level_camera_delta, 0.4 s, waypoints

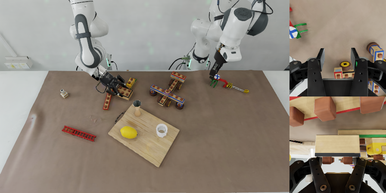R -124 850 655, 77 55 -34, 40 -1 91, 64. L 385 677 647, 0 100 0, -63 0 -78, 49. Camera 897, 0 81 59, 100 -1 0

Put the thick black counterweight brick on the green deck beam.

R494525512504499504460 L500500500500500500501
